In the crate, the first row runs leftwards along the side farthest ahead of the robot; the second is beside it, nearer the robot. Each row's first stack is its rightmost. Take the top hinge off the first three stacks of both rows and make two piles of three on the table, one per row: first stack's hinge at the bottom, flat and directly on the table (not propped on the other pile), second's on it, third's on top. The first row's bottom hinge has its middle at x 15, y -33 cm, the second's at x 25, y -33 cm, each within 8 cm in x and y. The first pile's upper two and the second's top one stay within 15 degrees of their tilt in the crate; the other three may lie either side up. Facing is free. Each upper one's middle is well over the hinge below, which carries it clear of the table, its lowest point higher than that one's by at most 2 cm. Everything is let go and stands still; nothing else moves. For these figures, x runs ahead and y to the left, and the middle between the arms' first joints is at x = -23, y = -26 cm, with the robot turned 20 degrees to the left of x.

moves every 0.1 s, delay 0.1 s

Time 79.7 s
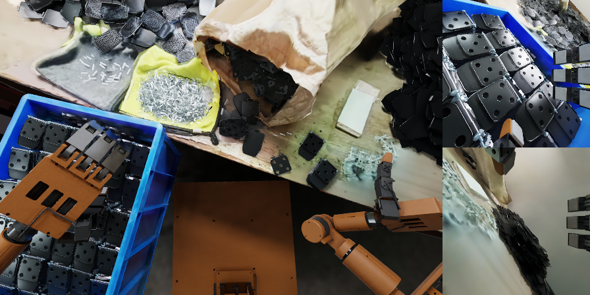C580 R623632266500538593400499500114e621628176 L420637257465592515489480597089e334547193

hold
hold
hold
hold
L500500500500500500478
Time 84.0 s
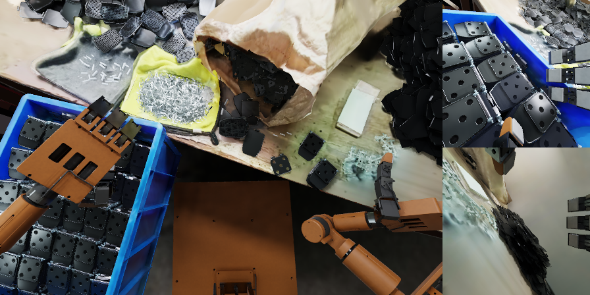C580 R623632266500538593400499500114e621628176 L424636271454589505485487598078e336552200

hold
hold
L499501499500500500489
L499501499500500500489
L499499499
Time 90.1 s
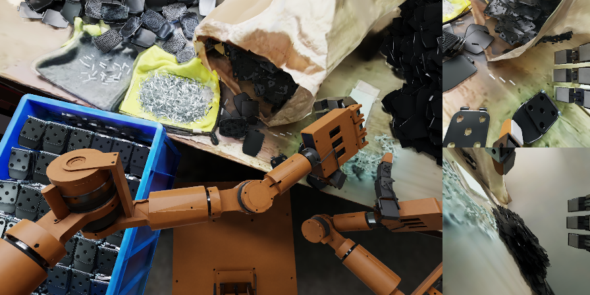C580 R623632266500538593400499500114e621628176 L563650281457589514521496598090e443595240

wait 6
L498490497
L497479494
L489480481
L480485470500501500500
L469491460500502500500
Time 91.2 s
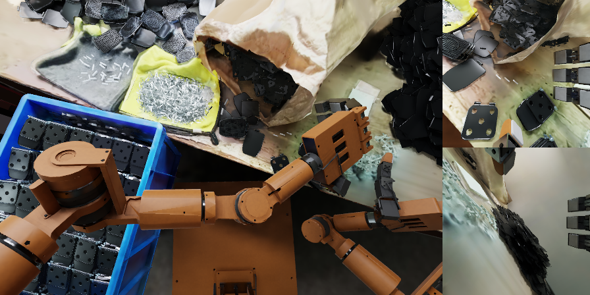C580 R623632266500538593400499500114e621628176 L559643273457589513522497597090e437594242

L462492455501502500500
L449490468502501500496e455512502
L440488482502501499500e445508504
L436487500503500498496
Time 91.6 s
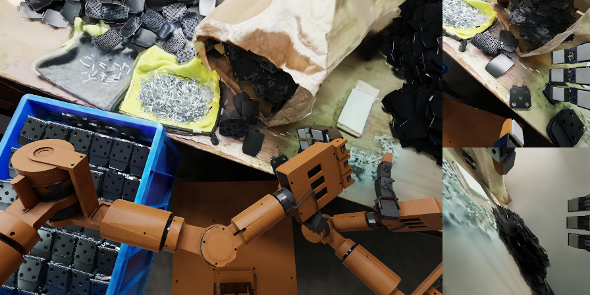C580 R623632266500538593400499500114e621628176 L539639257458590515525496597086e420596244

L435485512504500498495
L435485518505499499496
L436484519505499498494
L436485518504499498500e429471495
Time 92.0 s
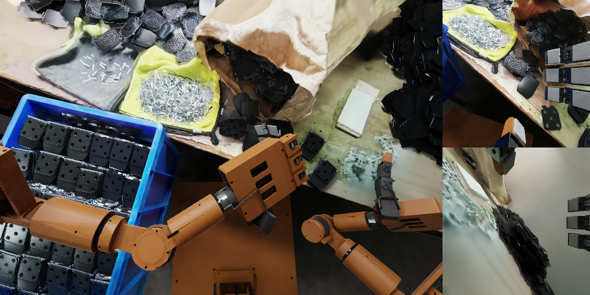C580 R623632266500538593400499500114e621628176 L512633262461590520524489596075e392591244

L435486517504499498494e429466488
L434486515505498498492
L433488511505497498500
L433491506504496498500
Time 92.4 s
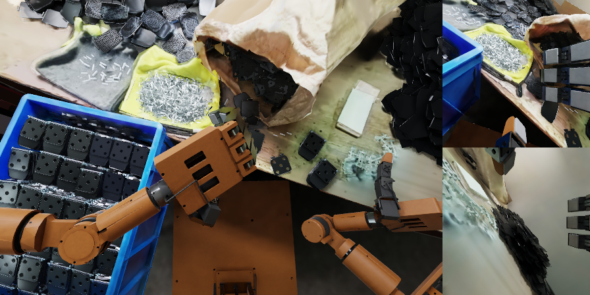C580 R623632266500538593400499500114e621628176 L485627267464591523521484596065e364578234

L432493504504495498500e441461451
L431496500504494497500e451449457
L431495500505493497500
L431496497505492498500
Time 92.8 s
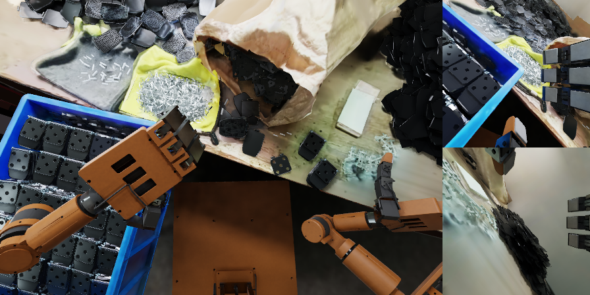C580 R623632266500538593400499500114e621628176 L461625266468592522512481597064e344564216

L432498494504491497500
L433499491503491497500
L434499492503492497500
L441499493502493497500
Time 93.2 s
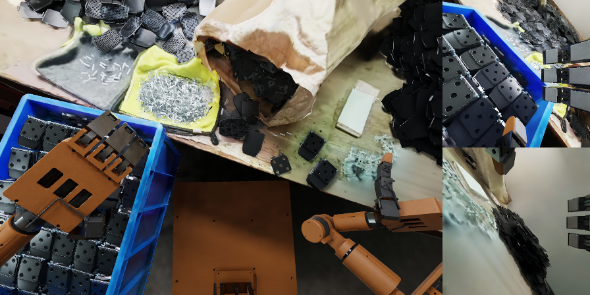C580 R623632266500538593400499500114e621628176 L430624261471594520497478597064e334546193

L448499493502493498500
L460499494502494498500
L469499496502496498500
L484499498
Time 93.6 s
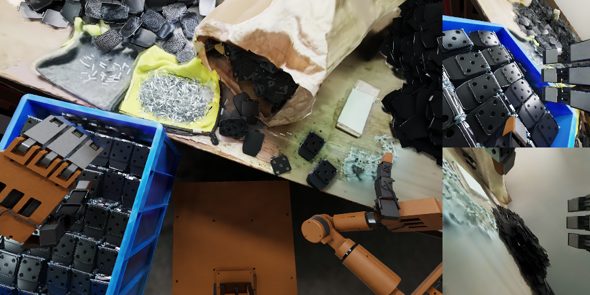C580 R623632266500538593400499500114e621628176 L414624259473594520488476596064e333538181

L495500500
hold
hold
hold
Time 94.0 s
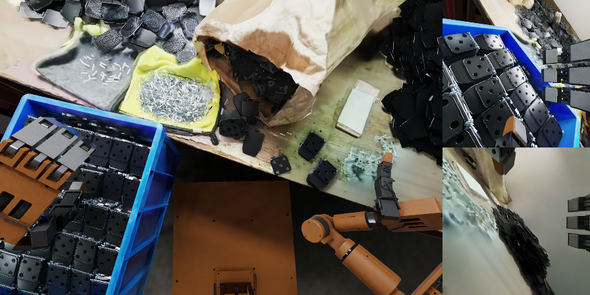C580 R623632266500538593400499500114e621628176 L411624259473594521487475596064e333537180

hold
L494506502499500501500
L488513504
L486518505
L488520505
L493518503
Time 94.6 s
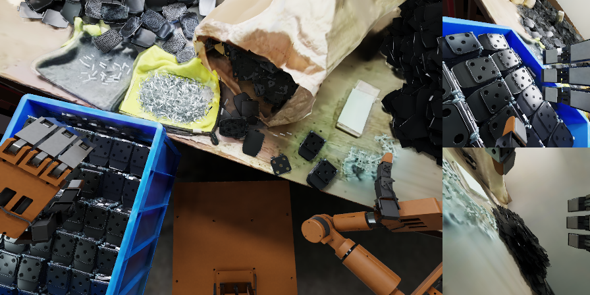C580 R623632266500538593400499500114e621628176 L406631261472594520488475596064e333539183

L497514501499500500500
L500511500
L500510500
L501505501
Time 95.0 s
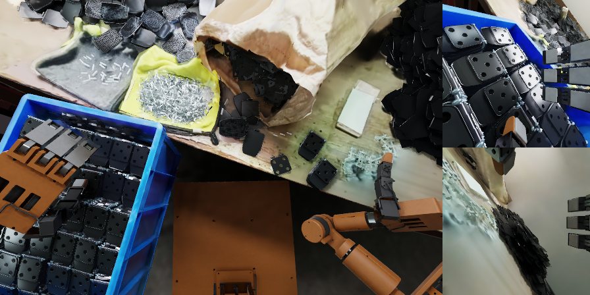C580 R623632266500538593400499500114e621628176 L406636261473594519488477596064e333542188

L501501503
L502500510
L504499516
L505498521
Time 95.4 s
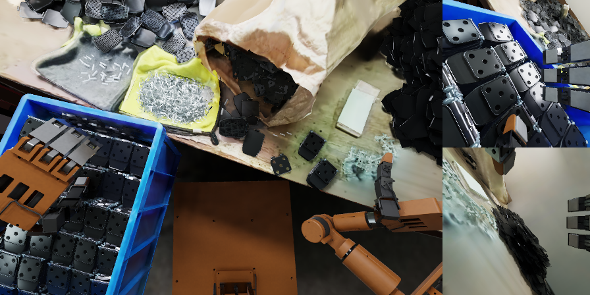C580 R623632266500538593400499500114e621628176 L407636263474595519488478597064e334544189

L505499522
L504501523
L505501522
L503501519
